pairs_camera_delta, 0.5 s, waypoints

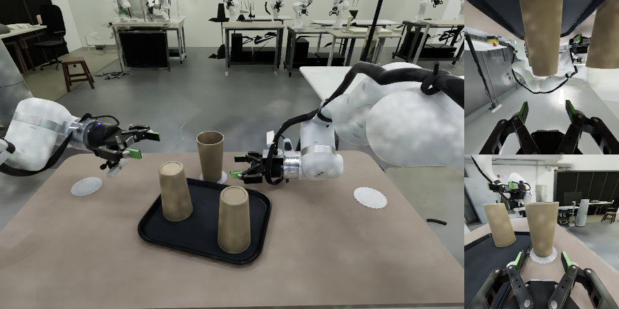R 1 42 871, -98 1 19, 15 -55 82, 87. L -208 -23 662, 96 17 -23, 29 -53 80, 87. Camera 577, 0 -83 -56

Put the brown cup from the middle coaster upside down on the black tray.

R: position x=-58 y=+10 z=+17 rotation rx=+0.1 ry=+0.1 rz=+0.1 grip=-1 | L: position x=+0 y=+0 z=+0 rotation rx=+0.0 ry=+0.0 rz=+0.0 grip=-1
